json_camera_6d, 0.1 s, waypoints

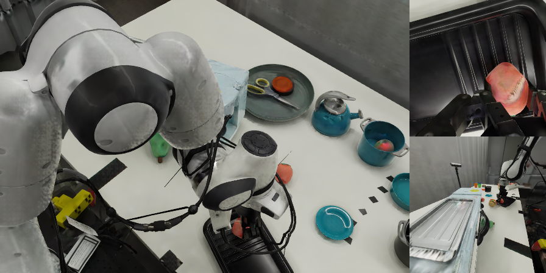R 100 230 1028, -1 64 77, -19 -76 63, 41. Camera 982, 0 -63 -78
{"arm": {"position": [0.100, 0.230, 1.028], "rotation": [-0.982, 0.139, -0.128, -0.188, -0.757, 0.625], "gripper": 0.041}}

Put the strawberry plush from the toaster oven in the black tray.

{"arm": {"position": [0.101, 0.230, 1.029], "rotation": [-0.982, 0.146, -0.121, -0.189, -0.764, 0.617], "gripper": 0.000}}
